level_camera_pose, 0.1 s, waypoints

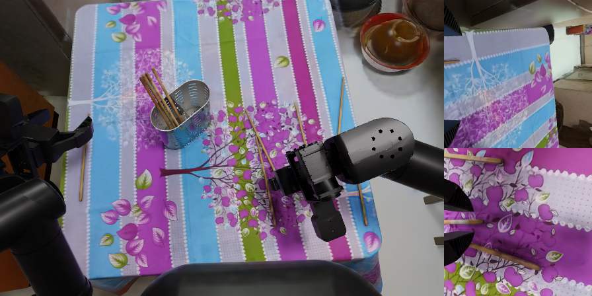R 143 738 158, -7 98 16, -93 0 -38, 25. L -337 652 288, 18 60 78, 98 -4 -20, 94. Camera 769, 0 95 31, 100 0 0
R536684289493598516407500462025 L416663322518560578598496480094

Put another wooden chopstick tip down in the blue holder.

R536685289493598516408500462026
